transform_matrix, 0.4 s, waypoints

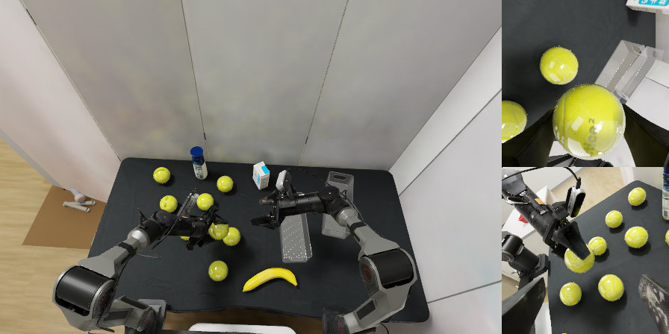R 295 -28 233, 0 90 -43, 87 -21 -45, 93. L 259 100 153, 24 -66 -72, 59 -49 65, 64. Camera -91 0 1060, 55 0 -83, 4 -100 2
right matrix: 0.491 0.871 -0.003 0.295 0.374 -0.208 0.904 -0.028 0.787 -0.445 -0.428 0.233; gripper: 0.093
left matrix: 0.775 0.585 0.240 0.259 0.573 -0.490 -0.656 0.100 -0.266 0.646 -0.715 0.153; gripper: 0.064

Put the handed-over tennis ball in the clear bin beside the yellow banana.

right matrix: 0.488 0.873 -0.008 0.300 0.370 -0.199 0.908 -0.022 0.791 -0.446 -0.419 0.229; gripper: 0.092
left matrix: 0.809 0.523 0.269 0.282 0.504 -0.382 -0.774 0.066 -0.302 0.762 -0.573 0.183; gripper: 0.049
